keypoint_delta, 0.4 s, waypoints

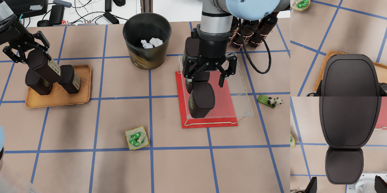R 174 528 276, 2 87 -49, 100 0 4, 88. L -416 572 415, 28 91 -31, -91 14 -39, 71. Camera 804, -3 91 42, 100 4 0

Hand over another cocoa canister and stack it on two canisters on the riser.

R501501501498498498498499497 L638483473631439474533449479
